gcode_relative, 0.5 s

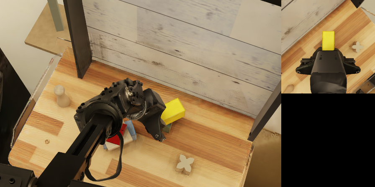R 322 1 59, 29 -26 -92, -66 -75 1, 28. Camera 61 -79 771, 38 15 -91, 37 -93 0

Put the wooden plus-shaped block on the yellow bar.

G91 G1 X-0.2 Y0.5 Z-1.8 A-0.2 B0.3 C0.4 S47.1
